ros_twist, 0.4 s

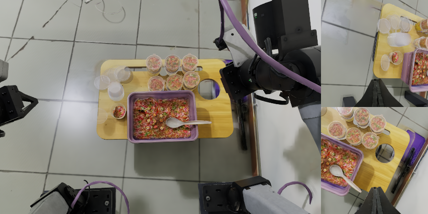R 271 -170 270, 40 13 -91, 41 -91 5, 0. L 244 288 217, 43 -33 -84, 13 -90 42, 0. Camera 60 1 727, 30 -3 -95, -4 -100 2

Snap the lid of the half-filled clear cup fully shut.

right_twist: {linear: {x: 0.000, y: 0.103, z: -0.048}, angular: {x: -0.09, y: 0.08, z: 0.44}}
right_gripper: {position: 0.000}
left_twist: {linear: {x: -0.029, y: -0.001, z: -0.080}, angular: {x: -0.47, y: 0.02, z: 0.06}}
left_gripper: {position: 0.000}
